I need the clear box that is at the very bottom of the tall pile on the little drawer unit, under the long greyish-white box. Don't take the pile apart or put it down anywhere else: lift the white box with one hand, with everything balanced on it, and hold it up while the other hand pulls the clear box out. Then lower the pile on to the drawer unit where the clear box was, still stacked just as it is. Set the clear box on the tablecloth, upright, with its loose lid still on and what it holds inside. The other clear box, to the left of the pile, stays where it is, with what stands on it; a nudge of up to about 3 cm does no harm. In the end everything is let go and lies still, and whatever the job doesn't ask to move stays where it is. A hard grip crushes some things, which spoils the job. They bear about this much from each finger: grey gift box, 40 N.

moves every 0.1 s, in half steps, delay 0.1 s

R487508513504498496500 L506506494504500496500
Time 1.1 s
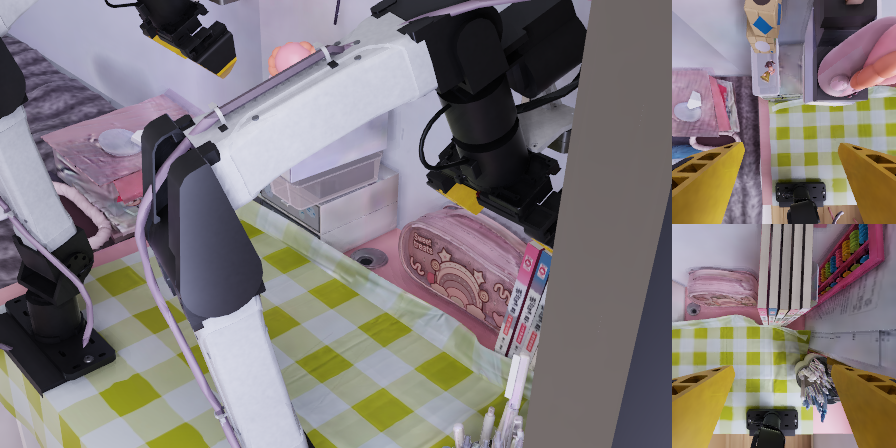C531 R541609428535589531565501424094 L455607532535588530561502421094

R474514528508494493500 L509512489507500489500
R444528556515488485500 L516524477516500479500
R421534576522486478500 L521526460524498468500
R404546585528486476500 L522532450527498462500
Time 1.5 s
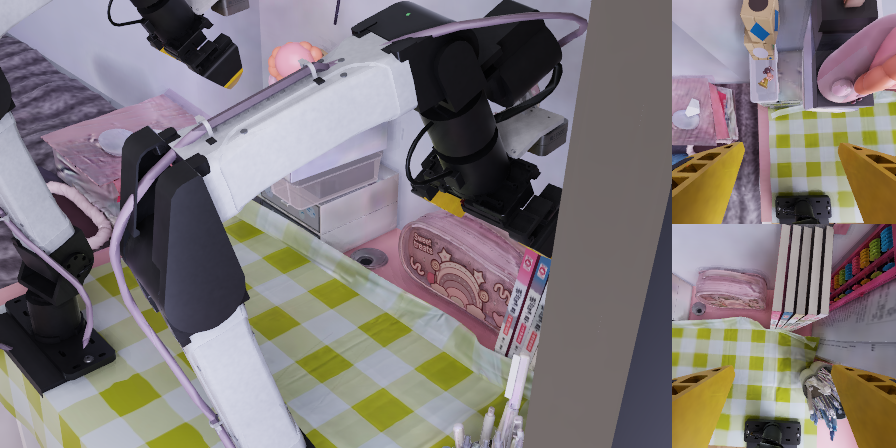C531 R534614438538583541573500432094 L458612531544581538560505420094

R404554585530488478500 L521538454527496460500
R410564585529492480500 L521546460523494460500
R416570584529494482500 L520552466521492460500
R422574582529496482500 L520554472521492460500
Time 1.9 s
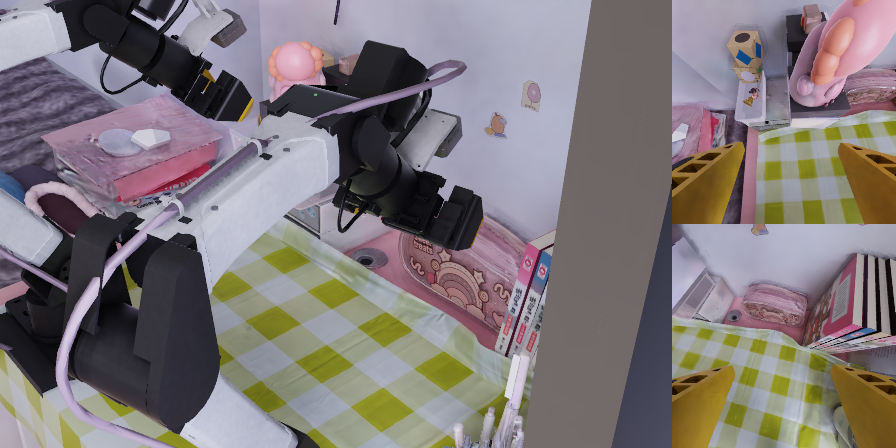C531 R516624458540567563584501445094 L465619524564559550559506419094

R427576577529496482500 L516554477523492460500
R431578577529496482500 L515554483523490462500
R433582577529494482500 L515554487523490462500
R441588570523494484500 L512552495522490466500
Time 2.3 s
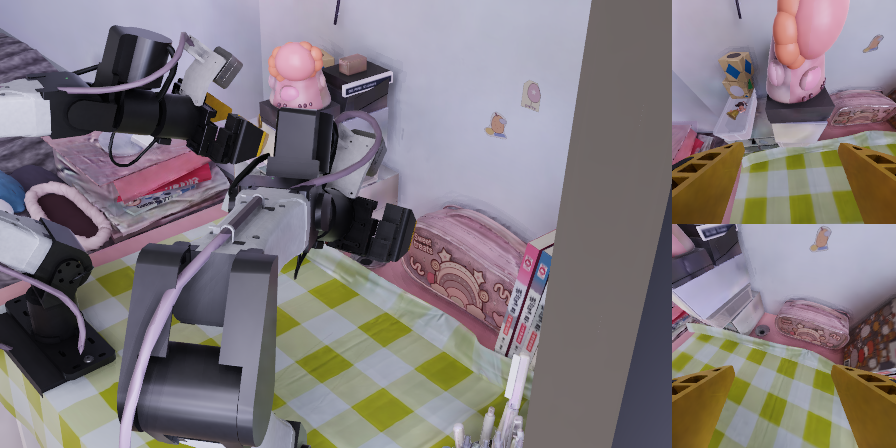C531 R500637478538543582590503456094 L471627520576526559560505420094

R448590562519494485500 L508554497518492471500
R465572543511498487500 L502544500513492481500
R476558526503498488500 L502536500507494489500
R491530509501502492500 L500526502504496496500
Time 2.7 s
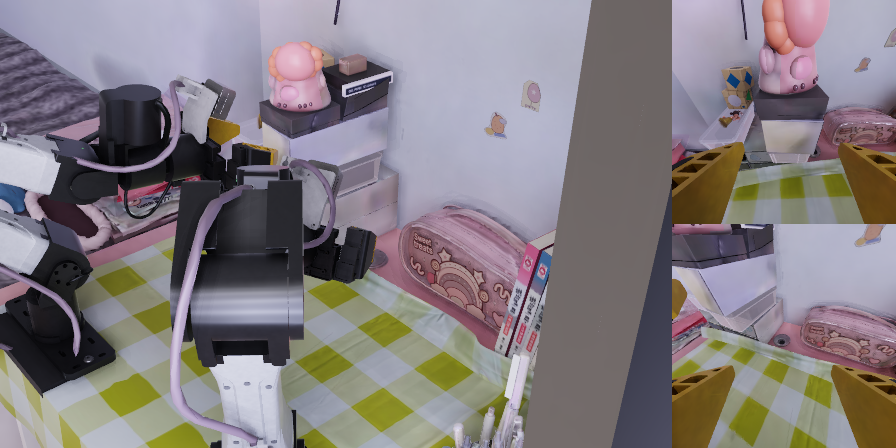C531 R493648487537533587592503460094 L472632520577510563563504422094

R498512502500502494500 L498514500
R502504496 L498510498
hold
hold
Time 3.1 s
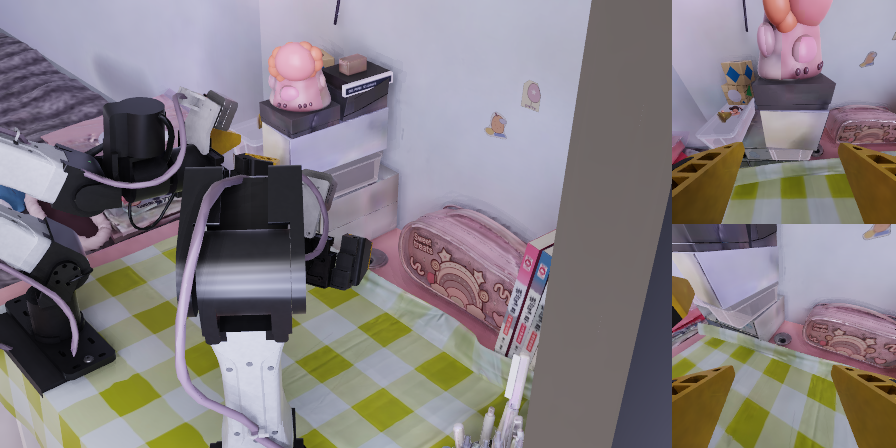C531 R493649487537533587592502460094 L472634520576511564564504423094

hold
hold
hold
hold
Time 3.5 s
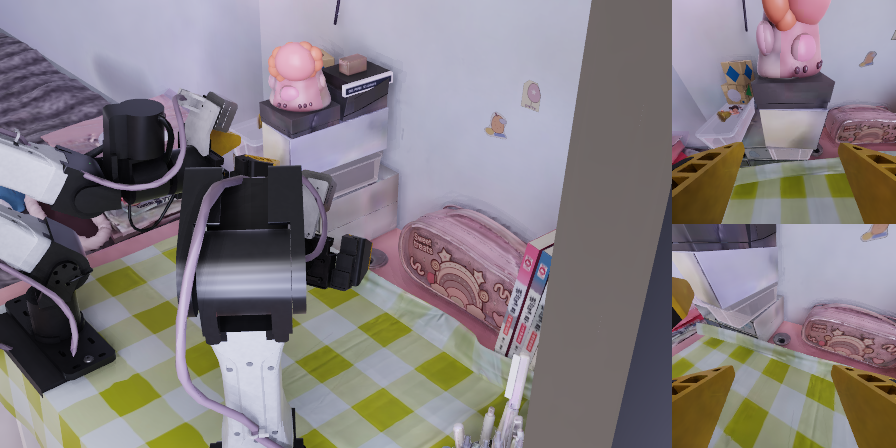C531 R493649486538533586591501459094 L472634520576511564564504423094

hold
hold
L513498509502498498500
L526498520
L538508531500496500500
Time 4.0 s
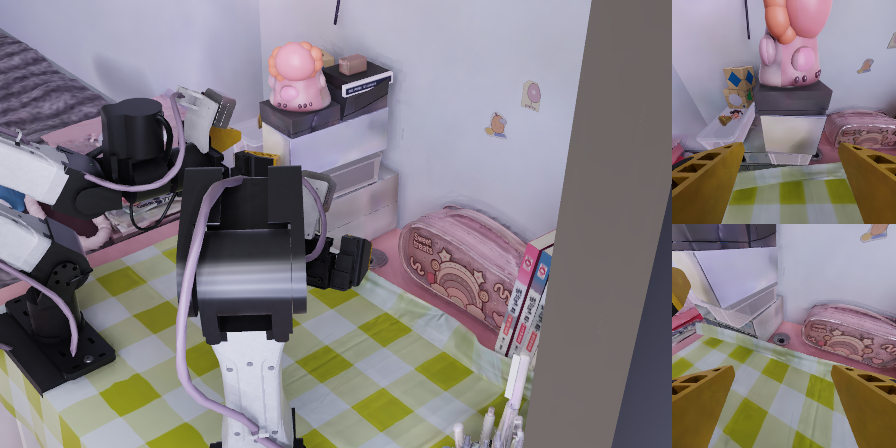C531 R493649486538533586591500459094 L474632521577507564564503423094

L543508535
L543494533502498500500
L539478533504498496500
L528478526504498496500
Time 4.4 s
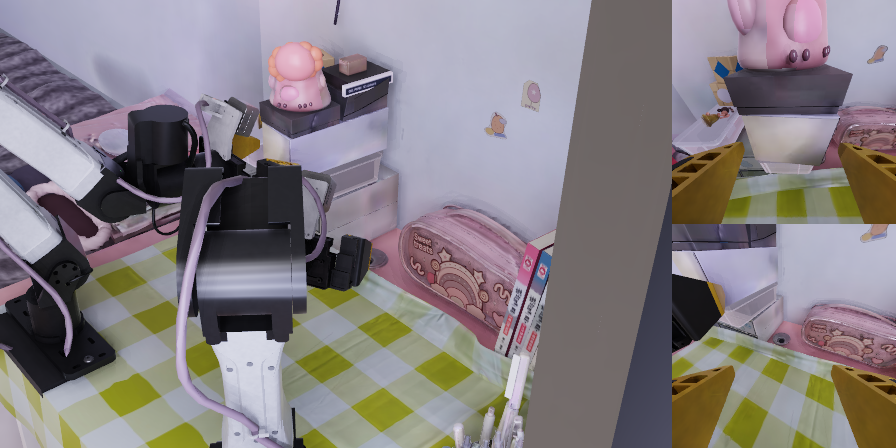C531 R493649486538533586591500459094 L480637525576510564564504424094

L522480524
L522480522
L524478524504498496500
L524480522
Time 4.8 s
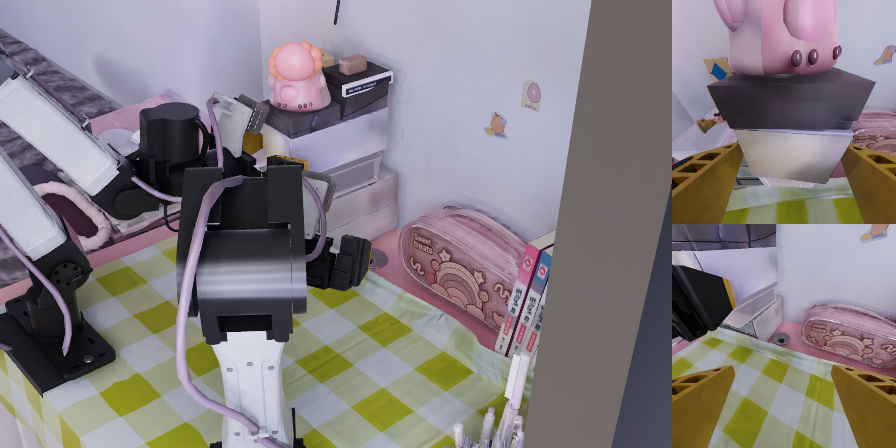C531 R493649486538533586591500459094 L482637527575509565565504424094

L522480522
L522480524
L520480523
L517480517
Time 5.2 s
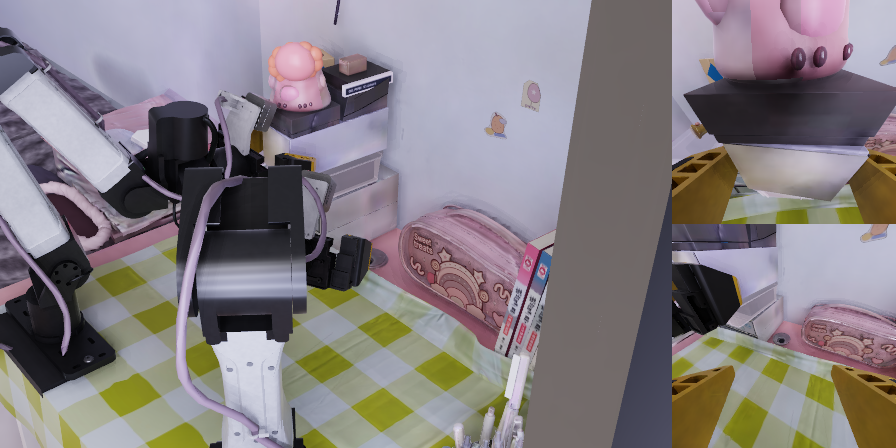C531 R493649486538533586591500459094 L484637529574509566566504425094

L513480513
L513480511
L513480511
L513480511
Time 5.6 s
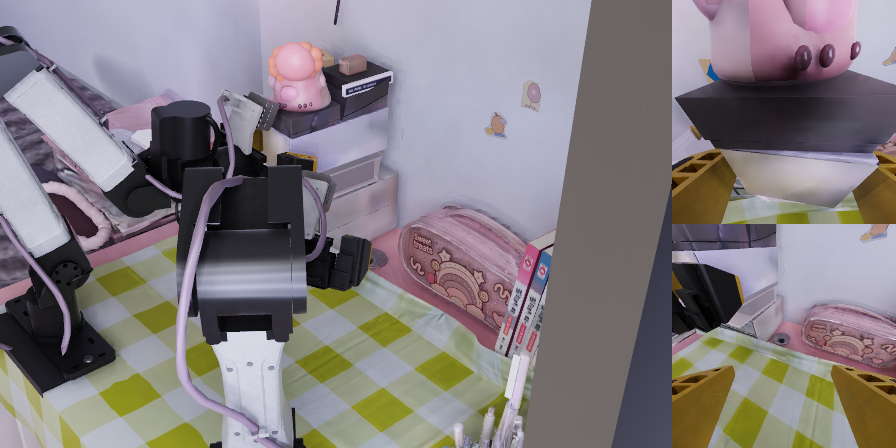C531 R493649486538533586591500459094 L485637529574509566566504425094

L509484507
L506492502
L504498500
hold
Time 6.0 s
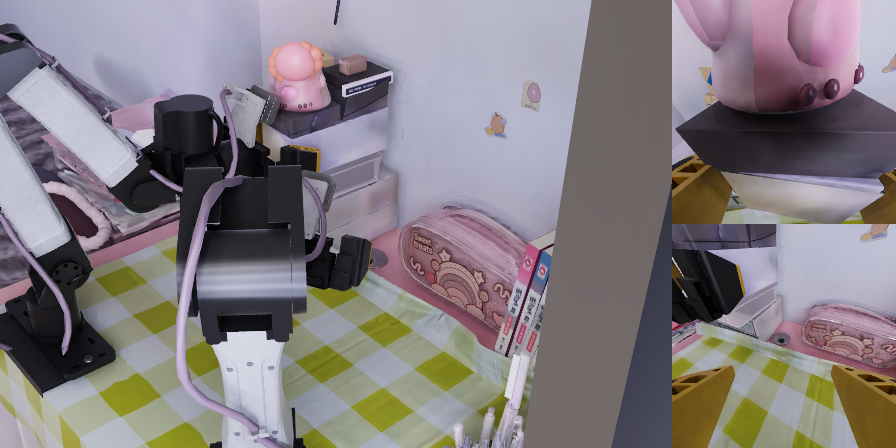C531 R493649486538533586591500459094 L486635530575508566566504425094

hold
hold
hold
hold
L498500500500500500461
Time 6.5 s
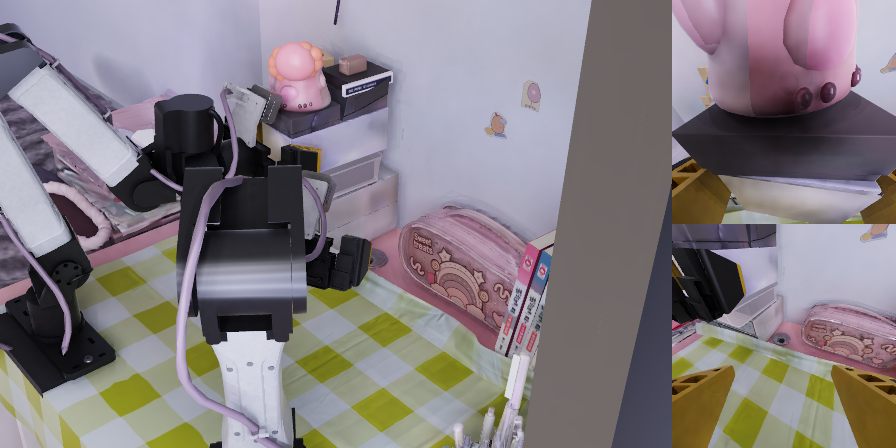C531 R493649486538533586591500459094 L486635530575507566565504424094

L500500500500500500461
L500500500500500500480
L500500500500500500480
L500500500500500500480
L498496498502500498490
L496490498502500496490
L494484494504500494490
L489476493505500492490
L487468491505500492490
L485458487507500491490
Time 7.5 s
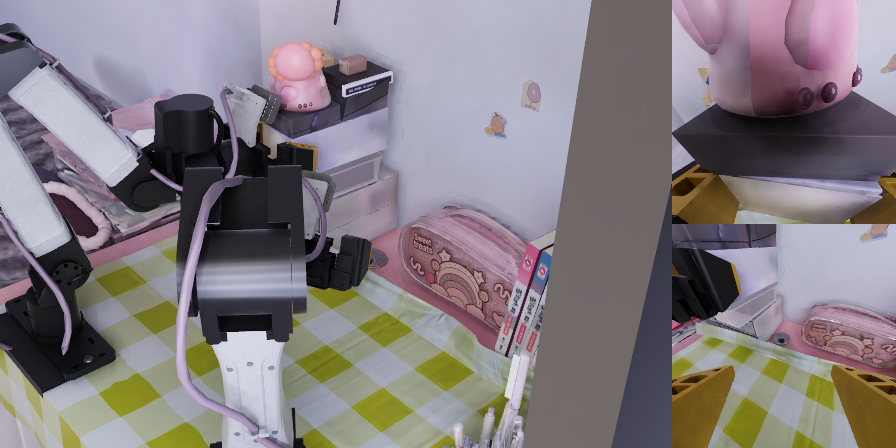C531 R493649486538533586591500459094 L486635530575508566565504425076

L483442485507500489490
L483430485507500489490
L485406487507500487490
L489384491507500485490
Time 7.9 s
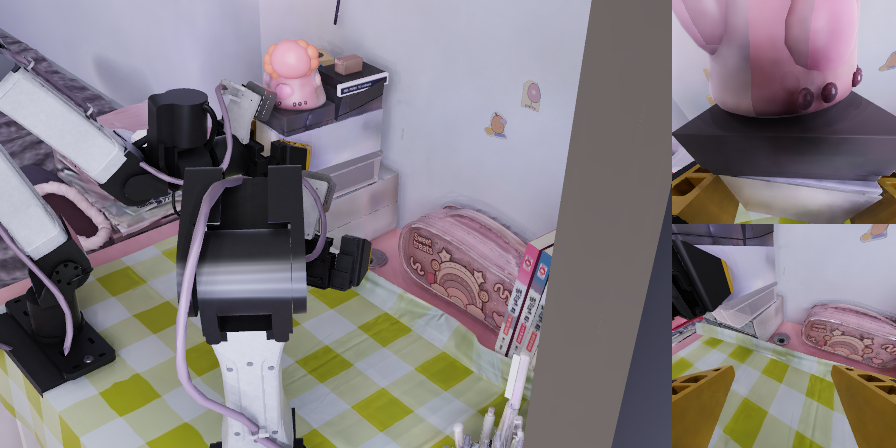C531 R493649486538533586591500459094 L483633529575512565565506424076

L493362492509500483490
L495340492511500479490
L496352494514500473490
L496376494514500471490
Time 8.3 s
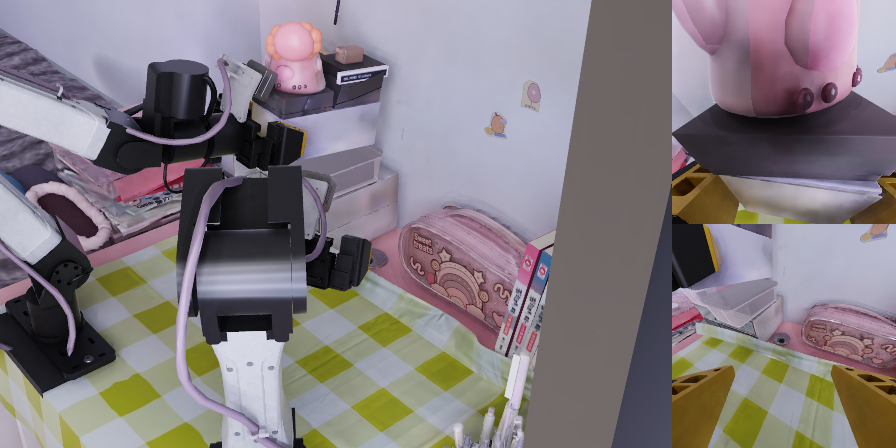C531 R493649486538533586591500459094 L483624529574516565565507424076

R489502517500506500500 L494384494510500477490
R480506534498514500500 L496376494509500483490
R474504556500526500500 L495364492511500479490
R475484574508536501500 L495356492514500473490
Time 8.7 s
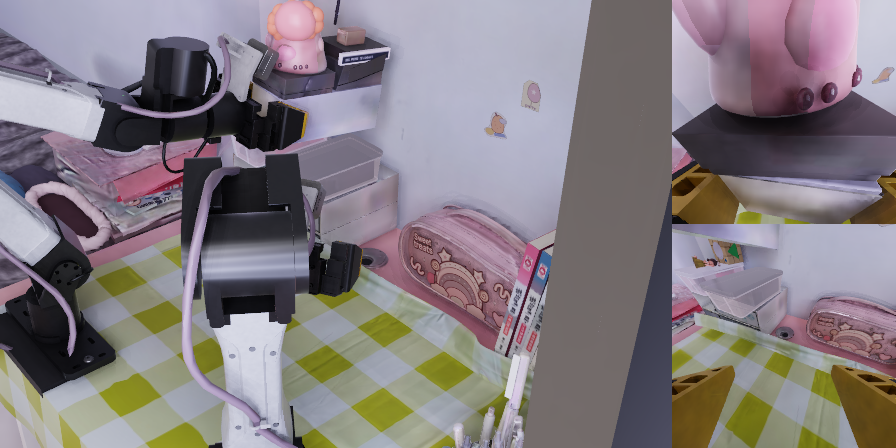C531 R488654490540537584591497458094 L483618529573519565565507424076

R481478570510540503500 L491368493512500473490
R485480567510544503500 L491392493510500477490
R483480569512546503500 L491406493510500477490
R481480572514544503500 L491410491510500477490
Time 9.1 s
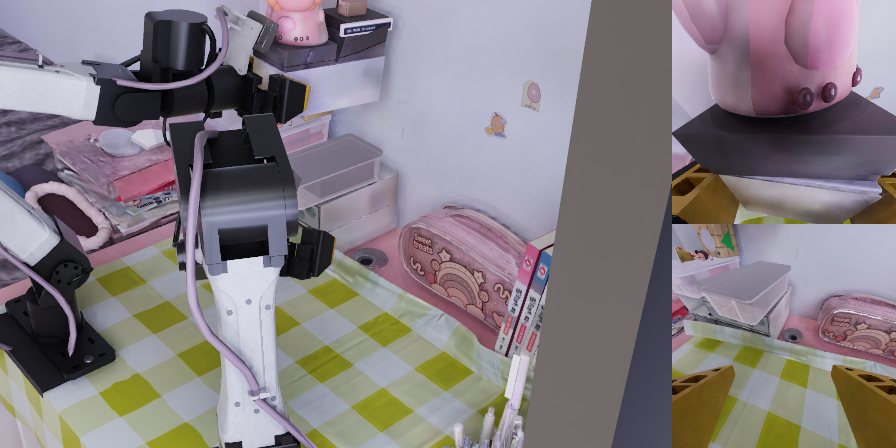C531 R482656502552538576584494445094 L484611529574517565565507424076

R481480568514542503500 L491414491511500479490
R483476563516540503500 L491418491511500479490
R484474559518536505500 L489420493511500479490
R488474551518530505500 L489422493511500479490
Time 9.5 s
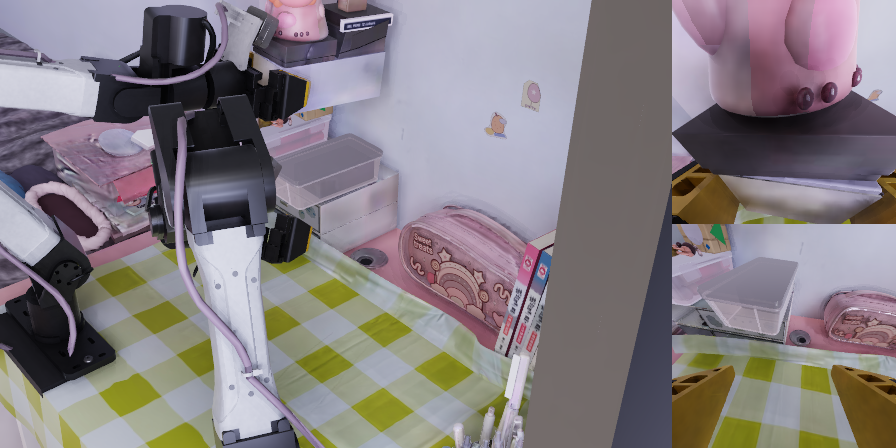C531 R477658512564539566574493433094 L484610529574517565565507424076

R496474534518524503500 L491422491511500479490
R498476528516520503500 L491422491511500479490
R498478526512518501500 L489430493509500481490
R494480529512516501500 L492450495507500485490
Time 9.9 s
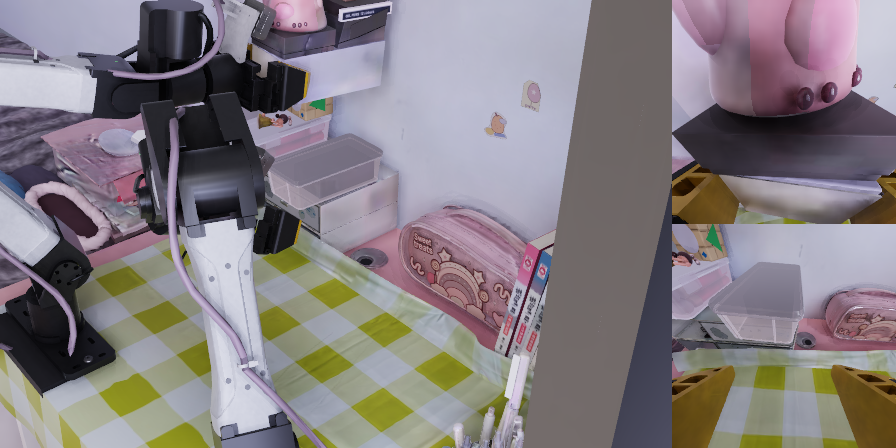C531 R476658517569538562568495427094 L483603529575511566565505425076

R494480527512514501500 L496476496503500492490
R496480522510512499500
R496480522510512499500 L504514500
R496480522510512499500 L504514500
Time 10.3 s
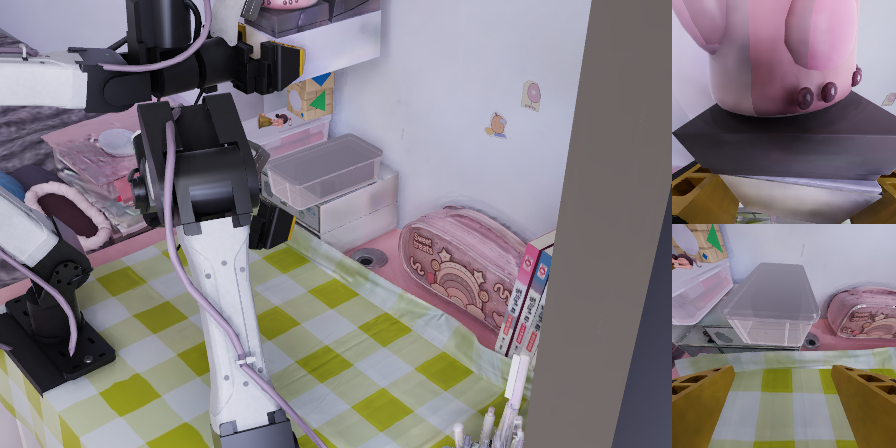C531 R474658520571538560566496425094 L483598528575506566566504425076

R495482520510512499500 L502514500
R499482516510510499500 L502512502
R503482510510508499500 L502512502
R505480508508506497500 L502512502
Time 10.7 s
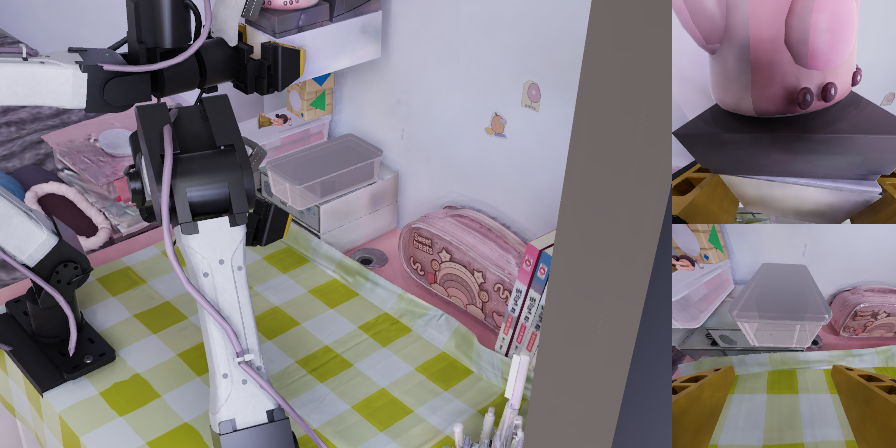C531 R473658522572538559564497423094 L483598528575506565565504424076

R505480508508506497500 L502512502
R505480508508506497500 L502512502
R505480508508506497500 L502512502
R502484506506506498500 L502512502
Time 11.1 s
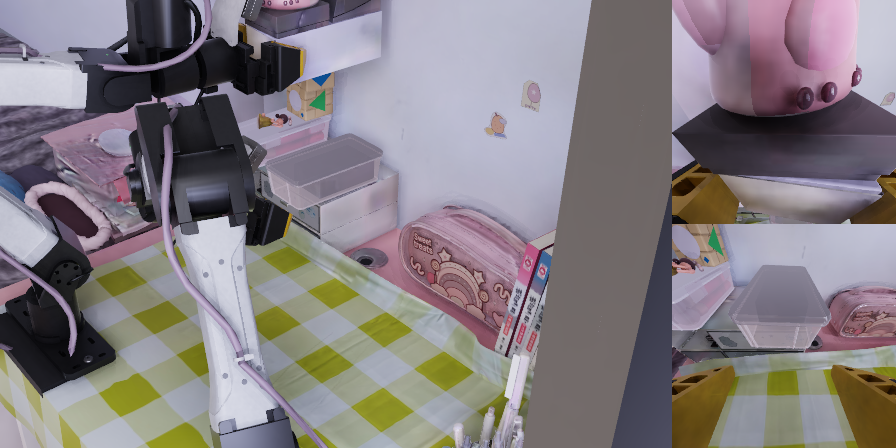C531 R473656523573536558563498422094 L483599528575506565565504424076

R502490504 L502510502
L500508500
L500508500
L500506500
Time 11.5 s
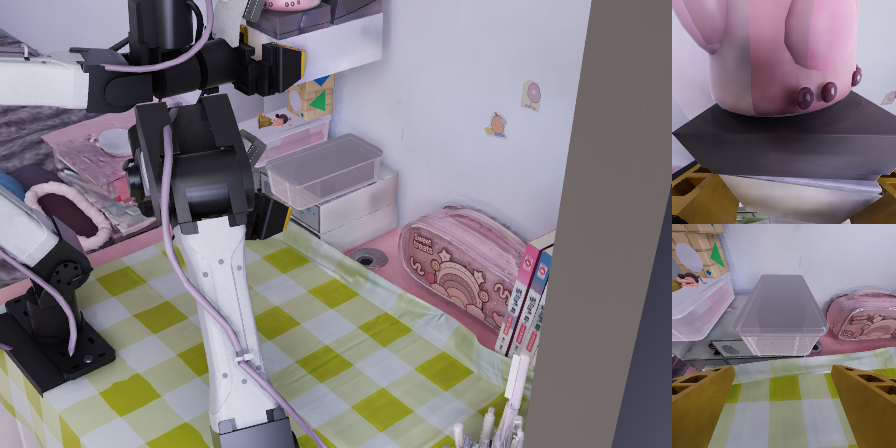C531 R474655523574535558562499421094 L483599528575506565565504424076

L500506500
hold
hold
hold
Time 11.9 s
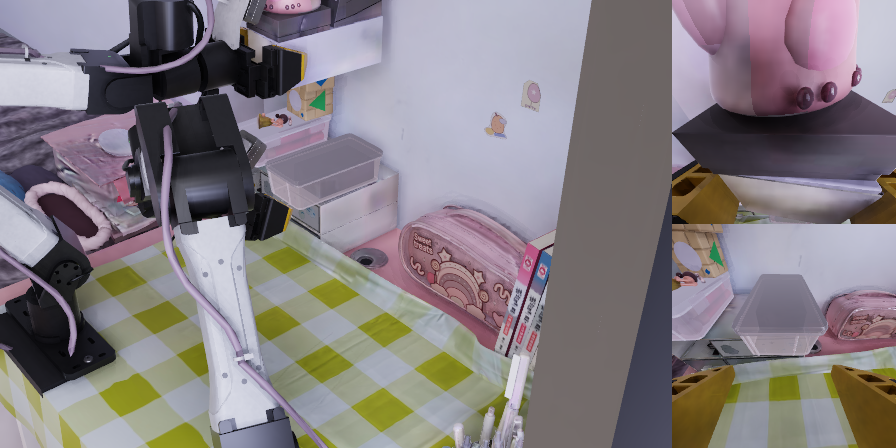C531 R474655523574535557562499421094 L483600528575507565565504424076

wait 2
R508502505
R517504513
R525504518500498500500
R530506520
R533506518494496500500
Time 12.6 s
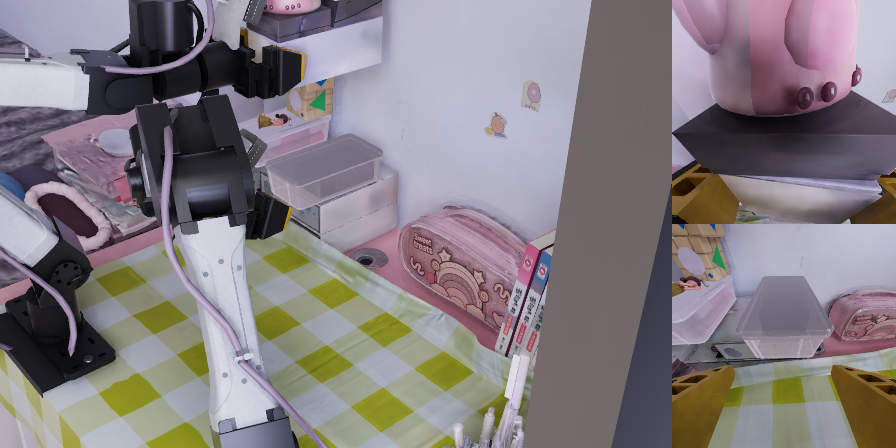C531 R475655525574533559562502421094 L483600528575507565565504424076

R529510514492496499500
R519510511494496498500
R517510511494496498500
R519510511494496500500
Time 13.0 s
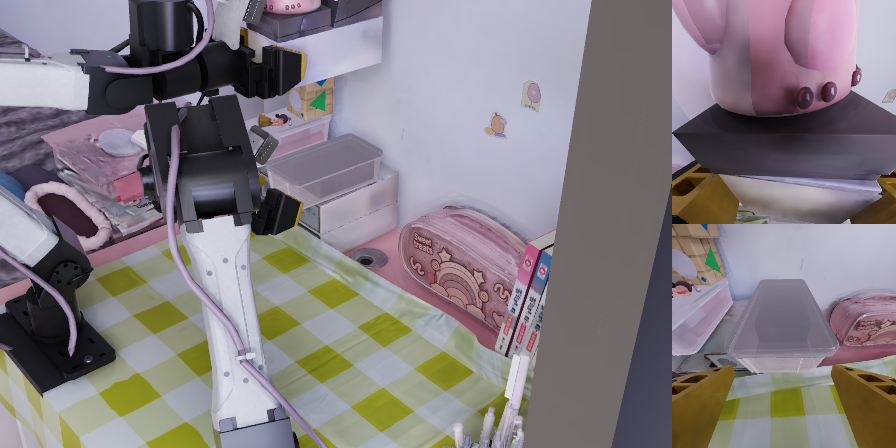C531 R477655527574534559562501422094 L483600528575507565565504424076

R523508514
R523506514
R517504511
R511502509
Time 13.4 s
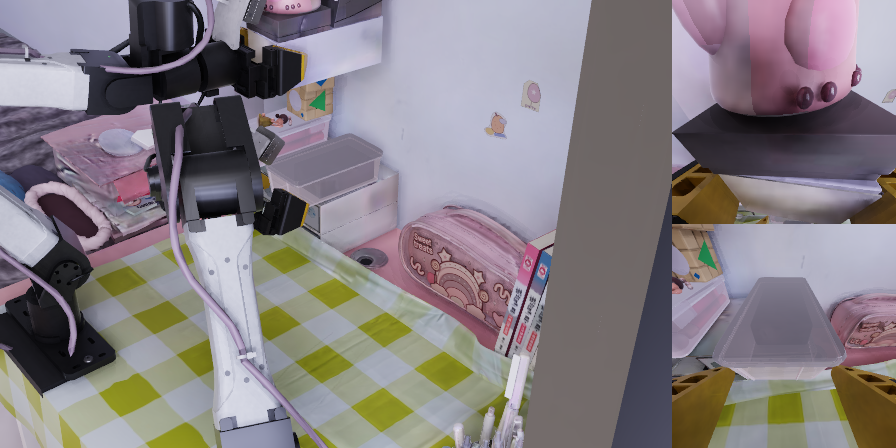C531 R480656528574535558562500422094 L483600528575507565565504424076

R509502507
R509502507
R508502505
R508502505
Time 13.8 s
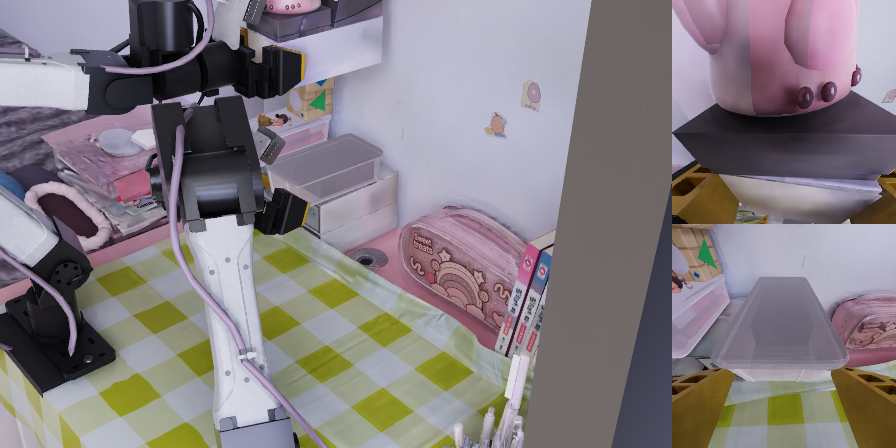C531 R480656528573535559563500422094 L483600528575507565565504424076

R508502503
R504502502
hold
hold
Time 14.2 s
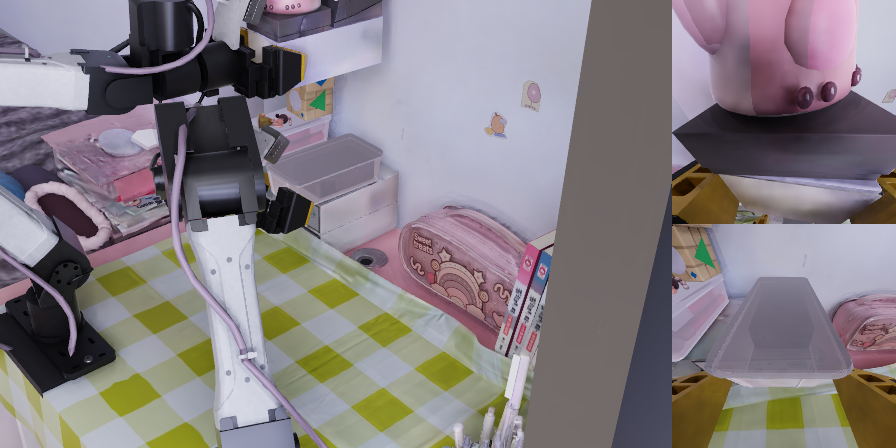C531 R481656529573535559563499422094 L483600528575507565565504424076

hold
R500500500500502500460
R500500500500502500460
R500500500500502500477
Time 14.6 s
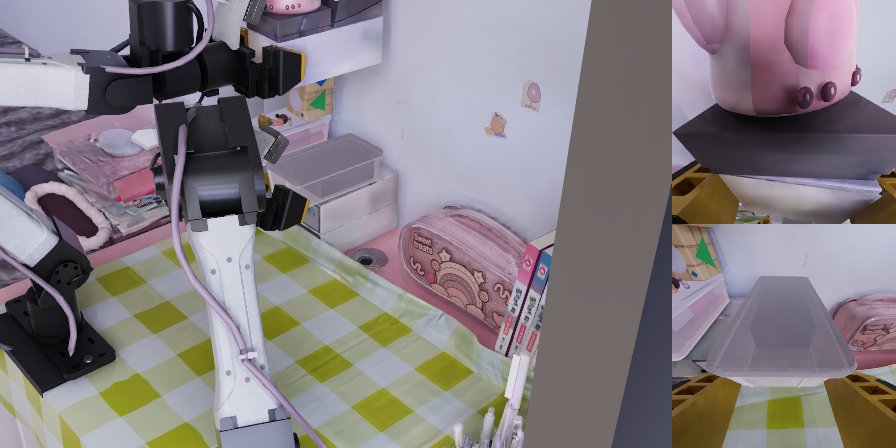C531 R481656529573535559563499422075 L483600528575507565565504424076

R500500498500500500477
R500500498500500500477
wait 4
R498490496
R496480494
R480472473
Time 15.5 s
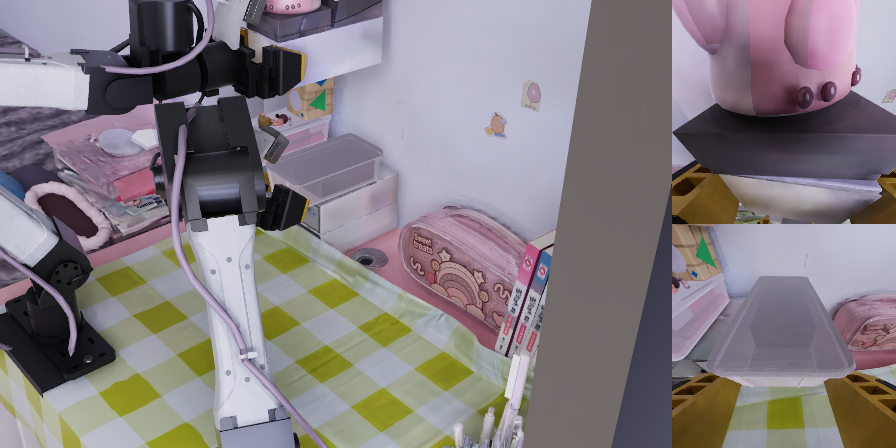C531 R481656529573536558563498422075 L483600528575507565565504424076

R465464454502498500490
R453460433506494500490
R448460420506490502490
R461460431508492501490
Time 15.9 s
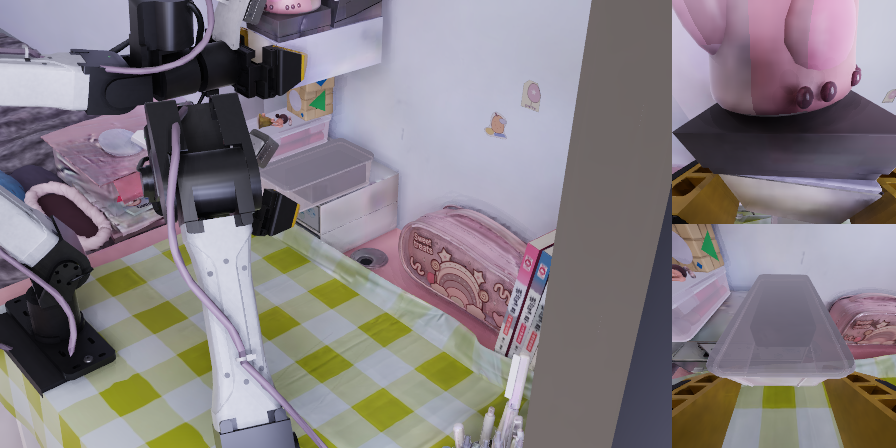C531 R475656520571537560566495425075 L483600528575507565565504424076

R471458430510492501490
R478460421510492501490
R483458429512492501490
R483460427512490503490 L500510500
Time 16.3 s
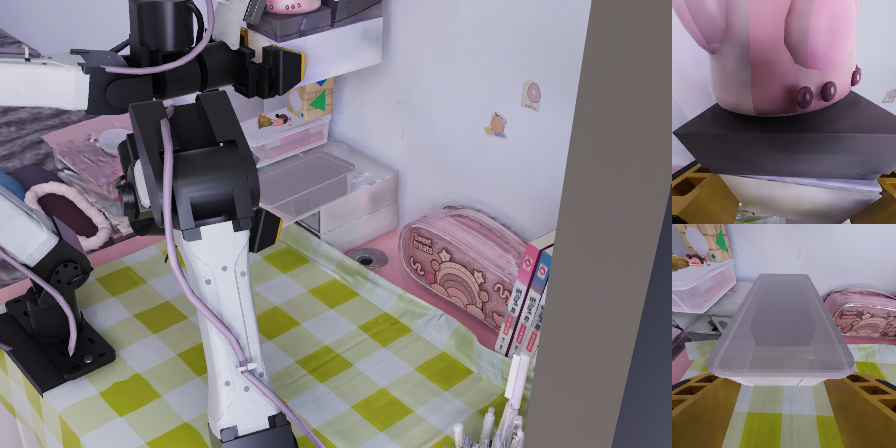C531 R470655509567538564570495429075 L483600528575507565565504424076

R488464421512486503490 L500520500
R493466428510488501490 L500522500
R497472428508484499490 L500540500
R500480422506482500490 L500554500
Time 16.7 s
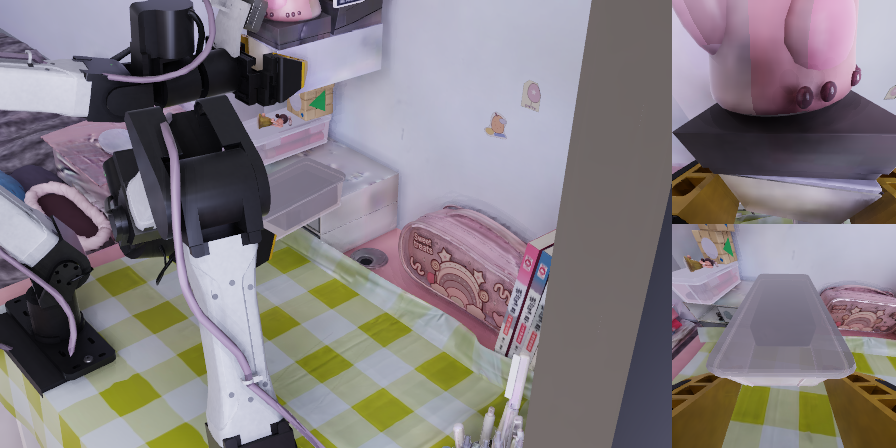C531 R469654498562537570575499434075 L483603528575506565565504424076

R503486428502482498490 L500556500
R505492429504480498490 L502568502
R509502429504478500490 L502574502
R509506433500480496490 L502562502
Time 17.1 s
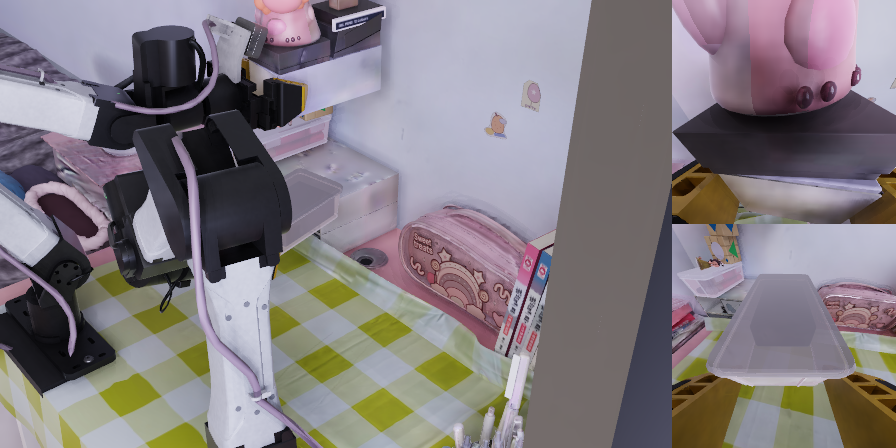C531 R470655486555536576581501441075 L483613528575504566565504424076

R512520441500480496490 L504572502496500506490
R510534445502480498490 L504574502
R510536451500482496490 L504564502
R509548461498486494490 L504574504
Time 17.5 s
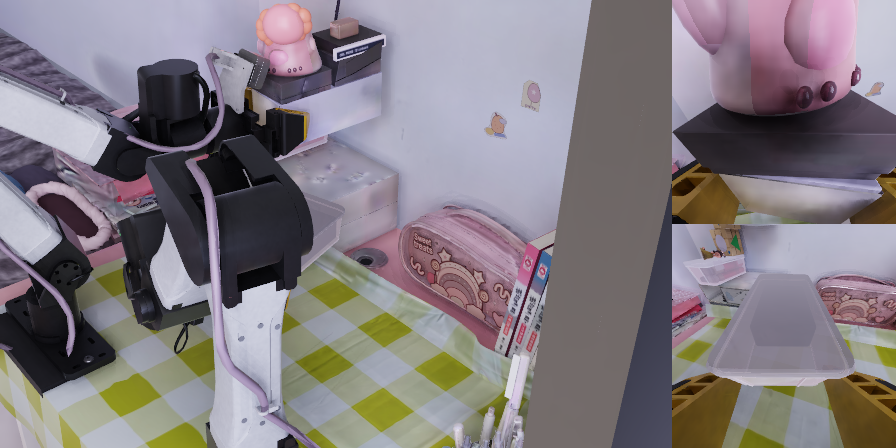C531 R473661477548536580586501448075 L483624528575506566565504424076

R506554471500486498490 L504576504
R506554475496490494490 L504564504
R506564477489492493490 L504566504496500506490
R503552486496494494490 L504558504
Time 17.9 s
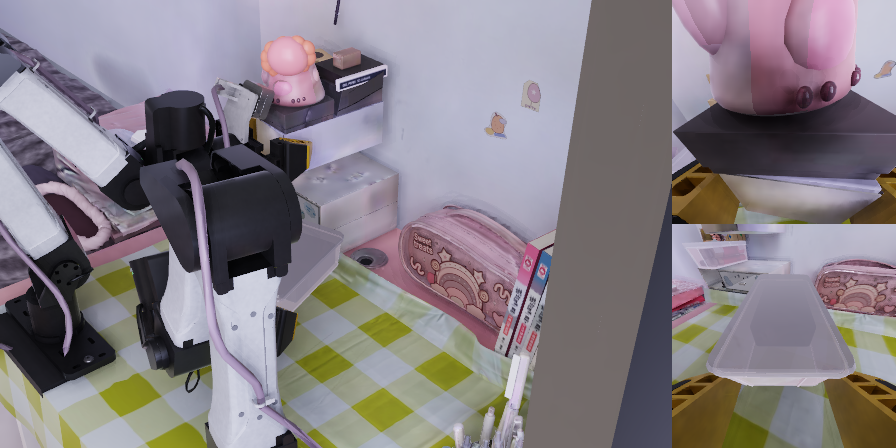C531 R473669475544535583588502452075 L484635529575506565565504424076

R503548488498496496490 L504552506
R507536485496496494490 L502544504496500506490
R505528488496498496490 L500540504496500506490
R503520492 L500530504
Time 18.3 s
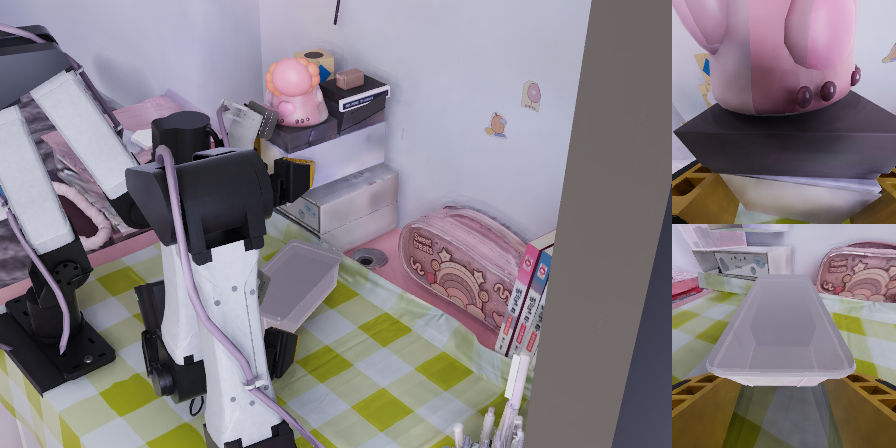C531 R473676474543535583589501454075 L485641529575507565565504424076

R503520492 L500526504
R503516492 L500530504
R503516492 L500530504
R505510492 L500522502
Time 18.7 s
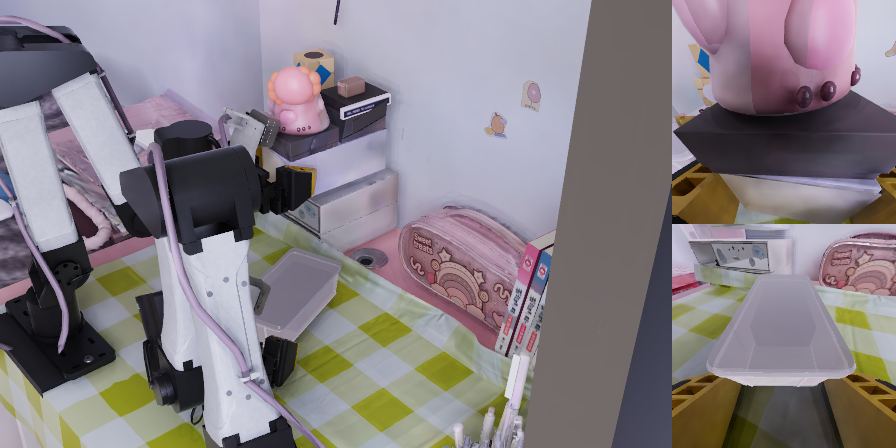C531 R473680474543536583589501454075 L486644530575506565565504424076

R505510490 L498522502
R503510492 L498522504
R505510490 L498520504
R505506490 L498518502
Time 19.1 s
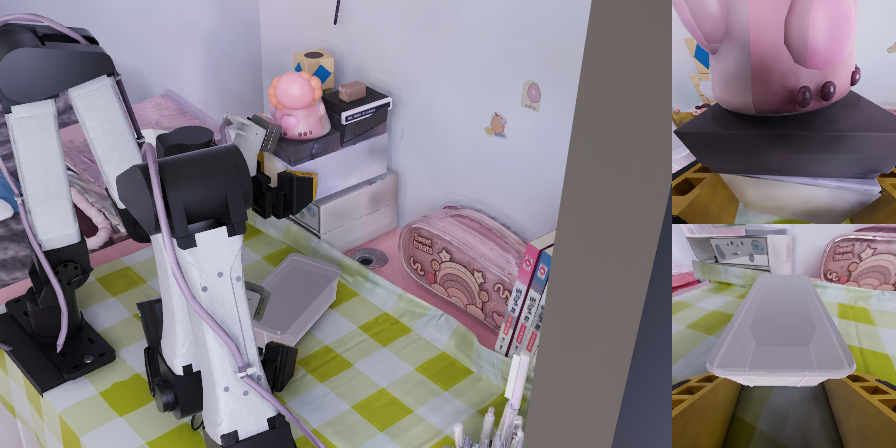C531 R473681474543535583589501454075 L486646530575506565565504424076

R505504490 L498512500
R505504490 L498508500
R505504490 L498508500
R505504490 L498508500
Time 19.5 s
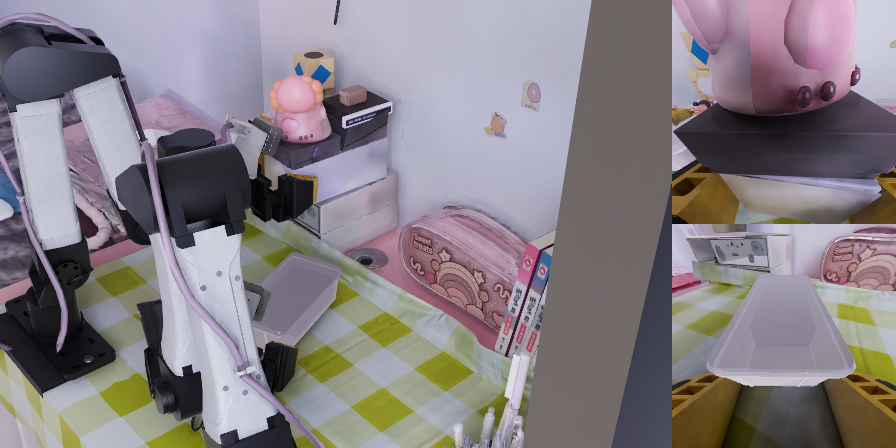C531 R473681474543535583589501454075 L486647530575507565565504424076

R505504490 L498506500
R503504492 L498504502
R502504494
R502504496
